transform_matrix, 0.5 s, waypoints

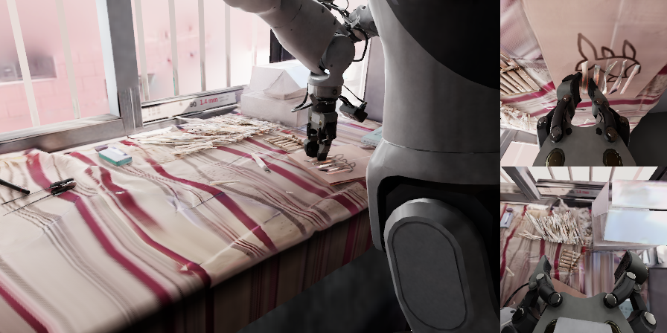R 459 -243 224, 82 13 -56, 14 -99 -3, 121. L 302 -114 23, 0 0 -100, -96 27 0, 11. Camera -286 621 397, 69 -60 -40, -65 -76 1
right matrix: 0.554 0.136 0.822 0.459 0.053 -0.990 0.128 -0.243 0.831 -0.028 -0.556 0.224; gripper: 0.121
left matrix: -0.270 -0.963 -0.003 0.302 -0.963 0.270 -0.002 -0.114 0.003 0.003 -1.000 0.023; gripper: 0.011

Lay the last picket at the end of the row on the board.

left matrix: -0.311 -0.951 -0.004 0.313 -0.951 0.311 -0.002 -0.075 0.003 0.003 -1.000 0.052; gripper: 0.018
